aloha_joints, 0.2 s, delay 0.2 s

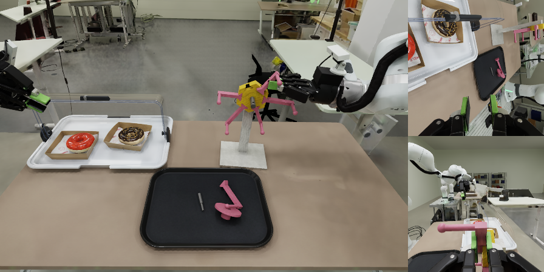R joints -5 5 0 -126 95 86 -131, 548 -188 292, 10 99 8, 99 -11 1, 15. L joints -16 -4 45 -116 -47 87 46, 492 431 255, 3 -81 -58, -13 -58 80, 34. Camera -56 14 581, 79 -2 -62, -1 -100 2
[-0.285, -0.064, 0.778, -2.020, -0.824, 1.515, 0.800, 0.39, -0.095, 0.090, 0.002, -2.200, 1.650, 1.507, -2.293, 0.18]

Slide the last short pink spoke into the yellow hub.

[-0.285, -0.064, 0.778, -2.020, -0.824, 1.515, 0.800, 0.39, -0.093, 0.097, 0.002, -2.185, 1.656, 1.526, -2.287, 0.00]
